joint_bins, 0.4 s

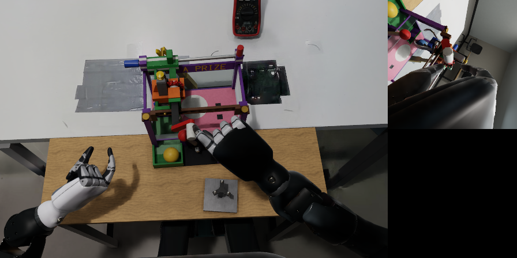R joints -38 -34 39 -26 -68 6 -6, 413 -9 261, 67 65 -35, -1 49 87, 28, tips -6 87 169, -6 139 177, -16 97 119, -34 98 119, -51 98 109. L joints -12 39 -11 -6 125 9 53, 417 204 165, 97 -22 9, -23 -90 37, 42, tips -14 88 171, -15 153 177, 1 103 122, 22 107 121, 38 110 118. Camera 149 -7 872, 40 1 -92, -3 -100 -3

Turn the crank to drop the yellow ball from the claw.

140 106 118 111 141 127 123 94 128 128 128 128 128 128 128 128 128 128 128 128 128 128 128 128 128 128 128 128 128 128 128 128 128 128 128 128 128 128 128 128 128 128 128 128 128 128
